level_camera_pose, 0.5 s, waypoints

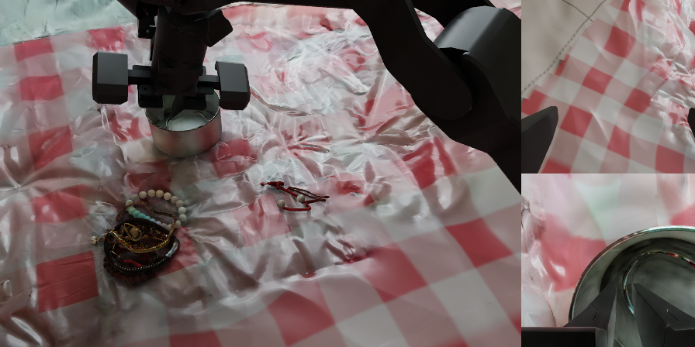R -127 433 458, -28 93 22, 95 24 19, 11. L -371 171 -15, -51 63 59, 76 0 65, 86. Camera 465, 0 78 63, 100 0 0
R468608365472593522595524519011 L407543246449563559576500565086

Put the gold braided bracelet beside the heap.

R468604365470593522595526519012
